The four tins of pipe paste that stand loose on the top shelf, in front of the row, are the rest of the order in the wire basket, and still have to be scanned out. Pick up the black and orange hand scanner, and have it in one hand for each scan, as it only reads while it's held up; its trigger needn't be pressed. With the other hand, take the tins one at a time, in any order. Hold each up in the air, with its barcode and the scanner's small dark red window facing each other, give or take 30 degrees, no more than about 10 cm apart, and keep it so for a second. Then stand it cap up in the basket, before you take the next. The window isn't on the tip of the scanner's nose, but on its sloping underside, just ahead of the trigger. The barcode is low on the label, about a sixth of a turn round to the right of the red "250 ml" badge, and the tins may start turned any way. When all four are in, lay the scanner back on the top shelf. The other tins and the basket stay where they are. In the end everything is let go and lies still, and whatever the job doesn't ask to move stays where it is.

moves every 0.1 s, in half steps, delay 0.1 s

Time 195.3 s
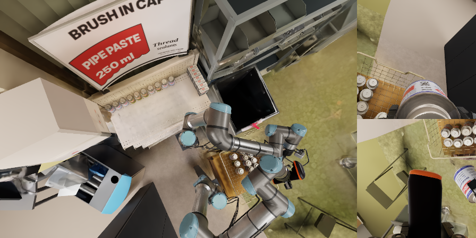C581 R648718200566567466496548588039 L672774209498572430421456457065

L578754375534516503490
L555698402527512500490
L558768371536516499490
L540708401527512500490
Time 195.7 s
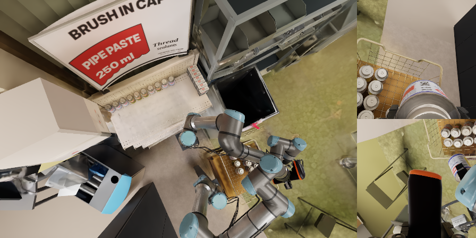C581 R648718200566567466496548588039 L682804195493581441419461457065

L534776372536516499490
L522714401528512497490
L513776377537516496490
L505714408527514496490
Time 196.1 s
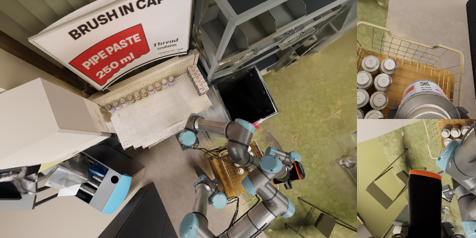C581 R648718200566567466496548588039 L686830183490587452416467457065

L493770390534516493490
L490708417525514494490
L475758403531516492490
L478696427524512493490
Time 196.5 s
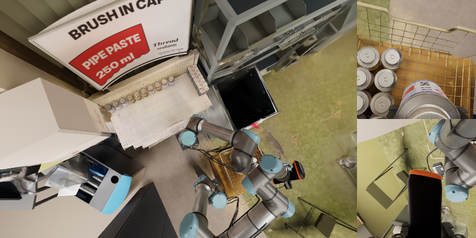C581 R648718200566567466496548588039 L686859171490593464413474458065

L464738418529514492490
L449760418532516490490
L456712435526514491490
L445720441526514489490
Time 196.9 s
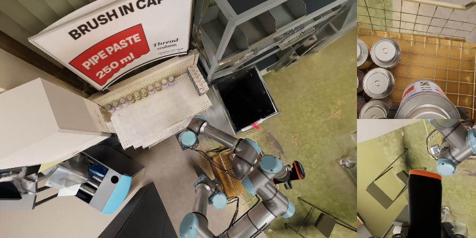C581 R648718200566567466496548588039 L682887161491597476410482461065

L442704450523514488490
L443686457522512489490
L452650468519510492490
L468600479513506494490
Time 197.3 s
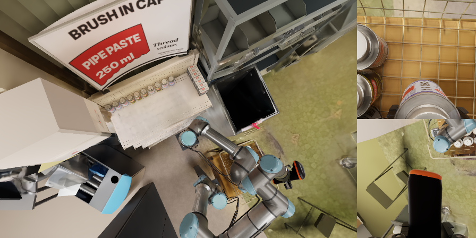C581 R648718200566567466496548588039 L676912155494599486407490465065

L480560490508504497490
L489532495
L495516496
L497508500
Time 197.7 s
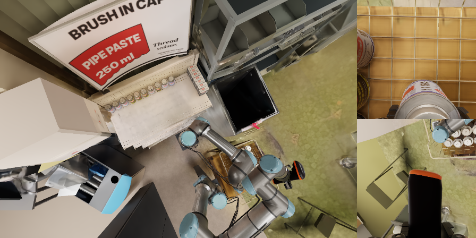C581 R648718200566567466496548588039 L672921153496599491406493467065

L499504498
hold
hold
L500502500
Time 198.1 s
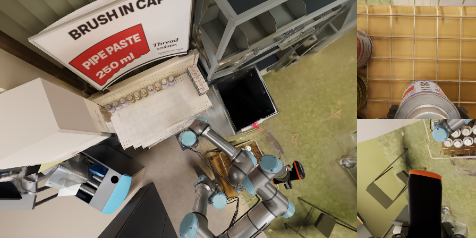C581 R648718200566567466496548588039 L672922153496600491406493467065

L500504500
L500506500
L500506500
L500504500
L500506500
L500506500
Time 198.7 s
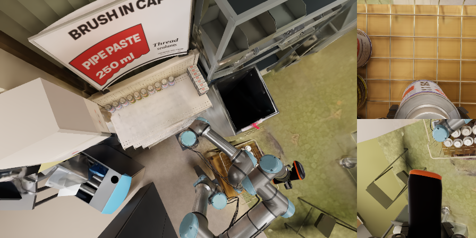C581 R648718200566567466496548588039 L672922153496600491406493467065

L500506500
L500504500
L500504500
L500506500
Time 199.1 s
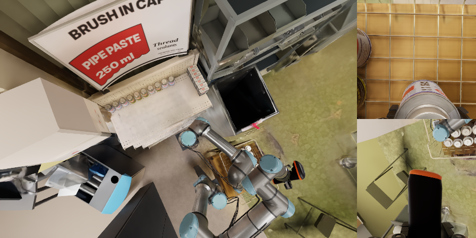C581 R648718200566567466496548588039 L672923153496600491406493467065

L500506500
L500506500
L500506500
L500506500
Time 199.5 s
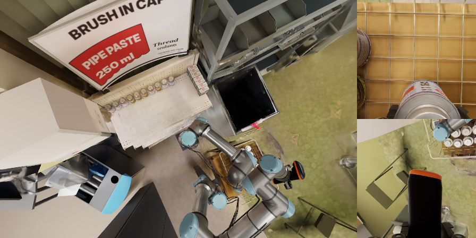C581 R648718200566567466496548588039 L672924153496600491406493467065

L500506500
L500500500
hold
L498498501
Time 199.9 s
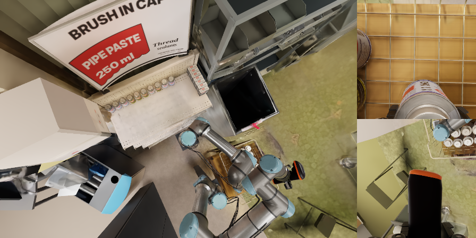C581 R648718200566567466496548588039 L673924152496599491406493467065

hold
L498498501500500500523
L498496501500500500523
L498494501500500500523
L498492501500500500523
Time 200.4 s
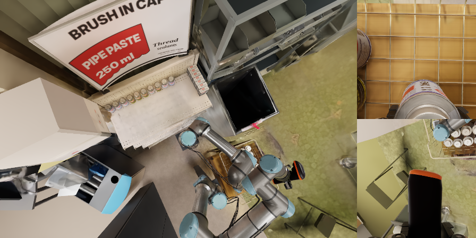C581 R648718200566567466496548588039 L672924152496600491406493467065

L502444506500500500522
L506398508500500500506
L504358517
L503330525
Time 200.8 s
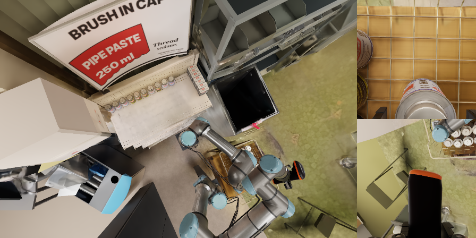C581 R648718200566567466496548588039 L672919153496600491406493467088

L495324545
L493364542
L486366556
L476374576
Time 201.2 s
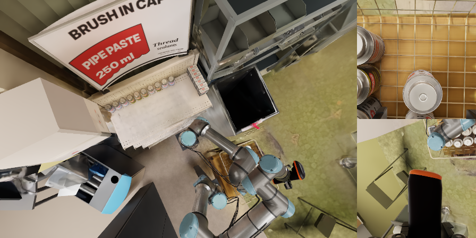C581 R648718200566567466496548588039 L672899157496600491406493467088

L465370596
L456366615
L463398593
L460398599
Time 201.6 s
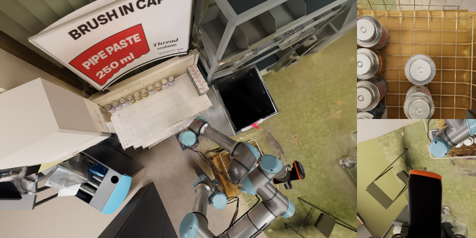C581 R648718200566567466496548588039 L669884167496600491406493467088

L458396603500496500500
L455384616500492500500
L452376625500488500500
L462402598500490500500
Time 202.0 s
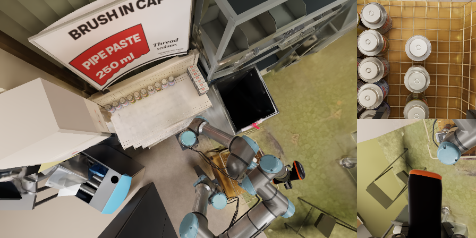C581 R648718200566567466496548588039 L664871179496600491406493466088

L461400601503488500500
L458396603503486500500
L455386616503482500500
L452376625503480500500
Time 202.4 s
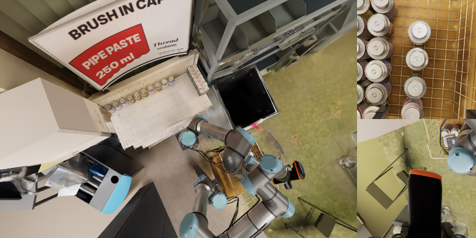C581 R648718200566567466496548588039 L659859192497600491408493461088

L462404598501484502500
L460400602501484502500
L458398606502484499500
L453386617502482499500
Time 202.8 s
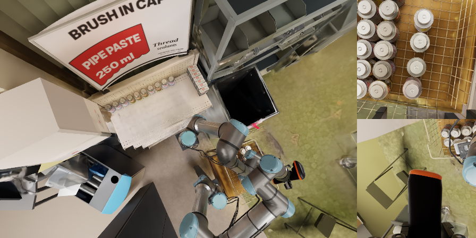C581 R648718200566567466496548588039 L654845205497600492411493454088

L449378625502480499500
L459404598503484500500
L456402600503484500500
L451400604501484502500
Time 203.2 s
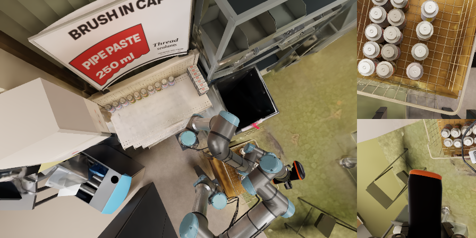C581 R648718200566567466496548588039 L649832218498600492415494448088

L445390615501482502500
L436382624501480502500
L446408597503484500500
L443408599503484500500
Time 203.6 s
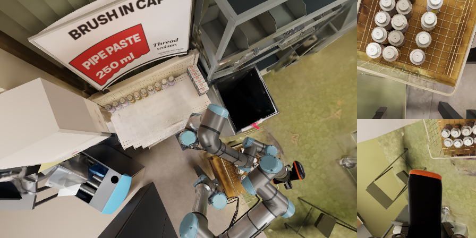C581 R648718200566567466496548588039 L643819231498600493419494442088

L435406602503484500500
L428398613502482499500
L418392622502480499500
L434416596500484500500
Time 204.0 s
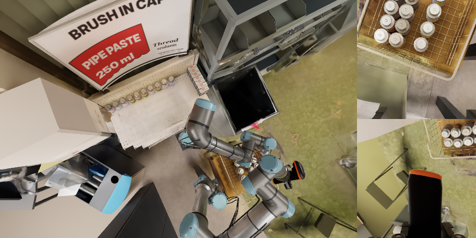C581 R648718200566567466496548588039 L635808244498600494423495436088

L429414597501484502500
L423414599501484502500
L413406609503482500500
L404398617503482500500
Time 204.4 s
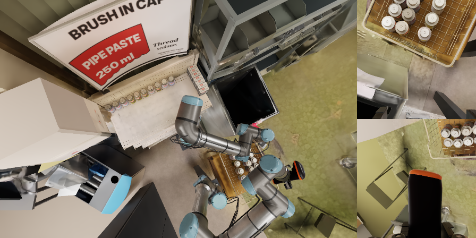C581 R648718200566567466496548588039 L626797256499600494428495431088

L423420592502486499500
L420420594502486499500
L415418598502484499500
L406408606503482500500
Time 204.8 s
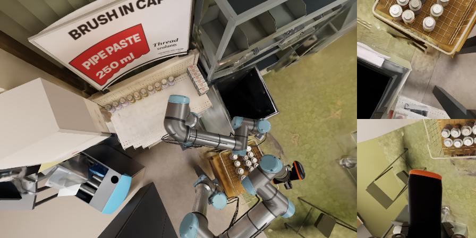C581 R648718200566567466496548588039 L616786268499600495433495426088

L398400615503480500500
L419422590501484502500
L416420592501484502500
L414418596500484500500
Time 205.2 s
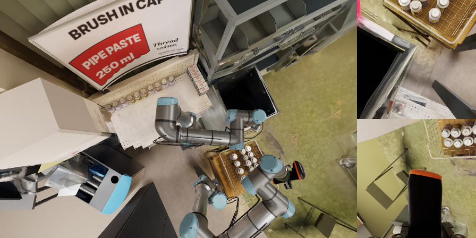C581 R648718200566567466496548588039 L605775281499600495439496421088

L405410607502482499500
L398402615502482499500
L419422590502486499500
L416420592503486500500
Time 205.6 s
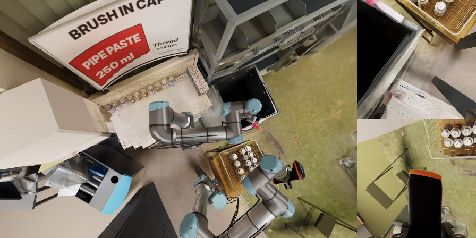C581 R648718200566567466496548588039 L595765293500600496444496417088

L414418596503484500500
L403408606503482500500
L398402615503480500500
L419422590501484502500
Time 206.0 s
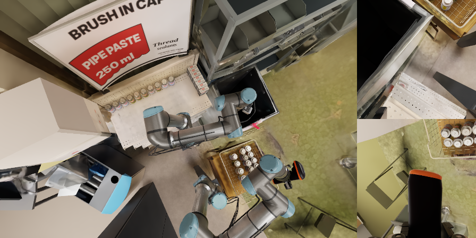C581 R648718200566567466496548588039 L584755305500600497450497413088

L416420592501484502500
L414418596501484502500
L403410606502482499500
L398402615502482499500
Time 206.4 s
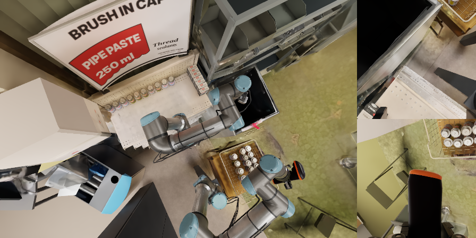C581 R648718200566567466496548588039 L574745316500600497456497410088

L419424590502486499500
L416420592501486502500
L414418596501484502500
L403410606501482502500
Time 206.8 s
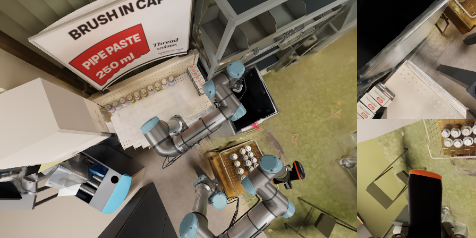C581 R648718200566567466496548588039 L563735329500600498463498407088

L396402616503480500500
L417424591503484500500
L416422592503484500500
L412420594503484500500
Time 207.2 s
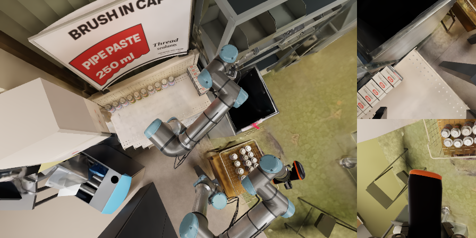C581 R648718200566567466496548588039 L552724341500600499470499405088

L403410606500482500500
L396402616500482500500
L417424591500486500500
L416422592500486500500
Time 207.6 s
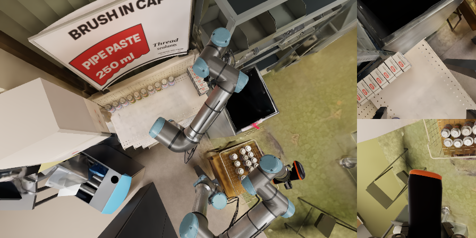C581 R648718200566567466496548588039 L542714353500600500476500403088

L440446565500490500500
L458462545500492500500
L474480526
L486490512
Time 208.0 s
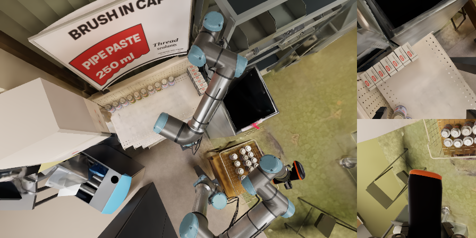C581 R648718200566567466496548588039 L534706362500600500481500402088

L492496506
L497498502
hold
hold
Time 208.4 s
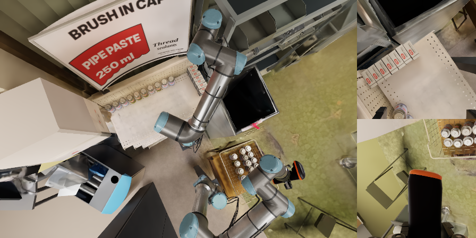C581 R648718200566567466496548588039 L533706363500600500482500402088

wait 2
R502504513498496501490
R504518554497488507490
R504542615499474516490
R494572691499458526490
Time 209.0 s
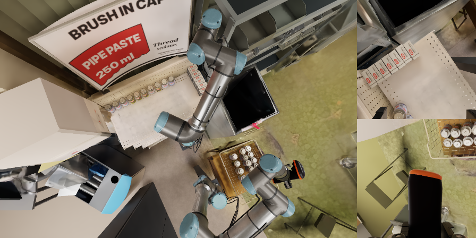C581 R648718202566568467494548588039 L533706363500600499482499402088

R473608769498442536490
R472594729496450530490
R440624781496440535490
R446596710495454528490
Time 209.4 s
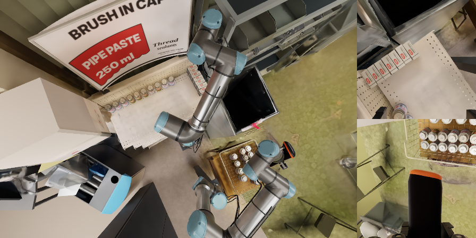C581 R647729228563575479472547584039 L533706363500600499482499402088

R403634768494440536490
R418606706495454528490
R362654768492438537490
R386622706495452528490
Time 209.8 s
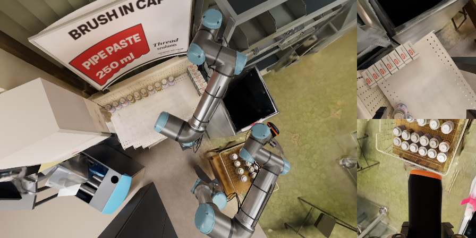C581 R638742257555583491448543574039 L533706363500600500482500402088

R319674759491436536490
R351638697493450527490
R382604645495462521490
R318648679491450529490
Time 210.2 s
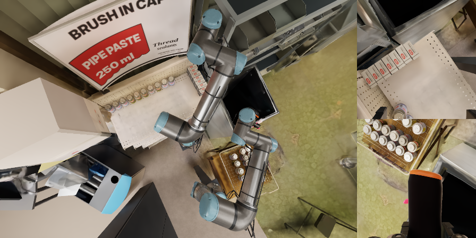C581 R621760284545589500427537558039 L533706363500600500482500402088

R355618638493460522490
R263682684489442533490
R307648642491454526490
R349614605492464520490
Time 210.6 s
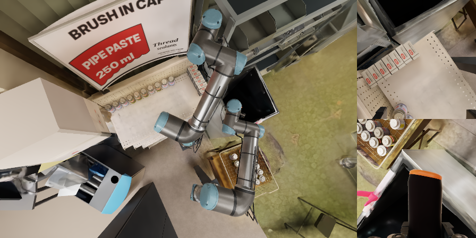C581 R601776303535594504414530542039 L533706363500600500482500402088

R284658617490452527490
R329624587492462520490
R243682604488446528490
R295646577491458521490
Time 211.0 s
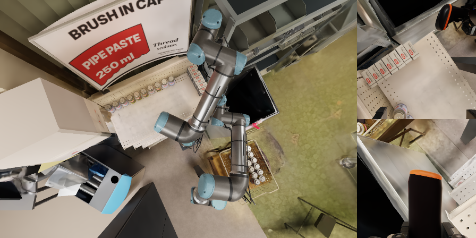C581 R579793317524597506406522525039 L533706363500600500482500402088

R235686576488448528490
R293644551491462521490
R255670542489454525490
R315628526491466519490
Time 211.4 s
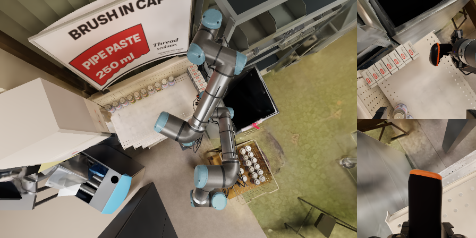C581 R548815327512599505401512503039 L533706363500600500482500402088

R294644517490462520490
R303638506491464519490
R331620500492470516490
R377586497494478512490
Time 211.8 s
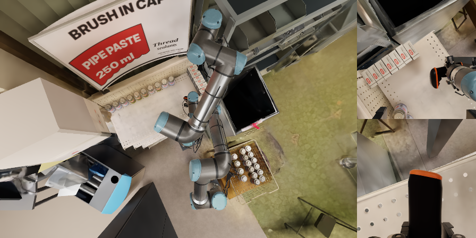C581 R527830329504600502401505489039 L533706363500600500482500402088

R424554497496486508490
R459528497498492504490
R479514498
R490508500
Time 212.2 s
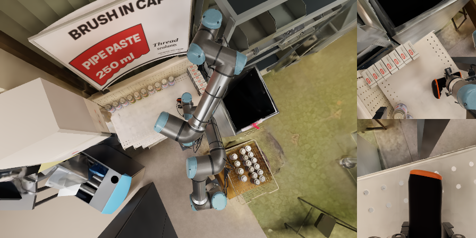C581 R515838329500600501402500482039 L533706363500600500482500402088

R493504500
R496502501
hold
hold
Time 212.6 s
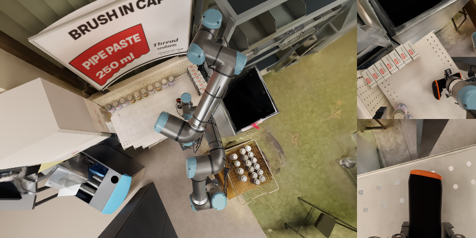C581 R514838329500600500402500481039 L533706363500600500482500402088

hold
R503502500
R503504500
R503506500
R502508499
R502508499
R502510499
R502510499
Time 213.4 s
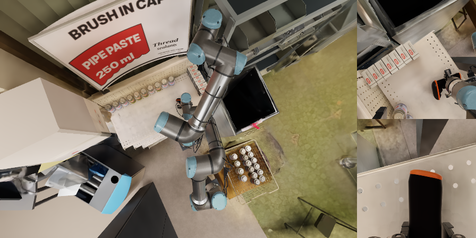C581 R514839329500600501402500481039 L533706363500600500482500402088

R502510499
R502510499
R503510498
R503508498
